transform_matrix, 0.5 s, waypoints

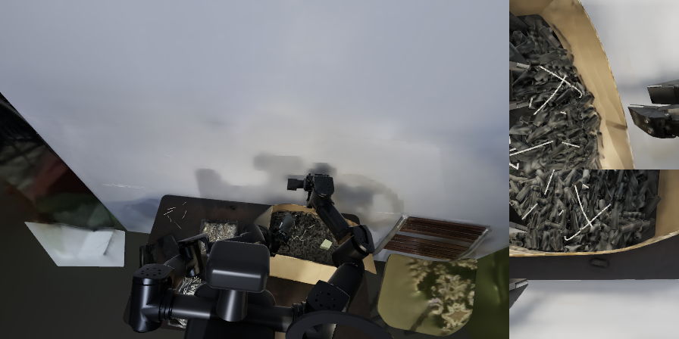R 561 -279 185, 1 0 -100, 100 -2 1, 47. L 434 -181 130, 67 -31 -68, -46 -89 -5, 31. Camera -82 -44 1357, 57 4 -82, 11 -99 3
right matrix: 0.020 1.000 0.009 0.561 1.000 -0.020 0.002 -0.279 0.002 0.009 -1.000 0.185; gripper: 0.047
left matrix: 0.584 -0.461 0.668 0.434 -0.344 -0.886 -0.311 -0.181 0.735 -0.048 -0.676 0.130; gripper: 0.031

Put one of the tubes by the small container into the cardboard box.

right matrix: 0.022 1.000 0.009 0.561 1.000 -0.022 0.000 -0.279 0.001 0.009 -1.000 0.185; gripper: 0.048
left matrix: 0.569 -0.473 0.673 0.433 -0.357 -0.879 -0.317 -0.184 0.741 -0.060 -0.669 0.115; gripper: 0.000
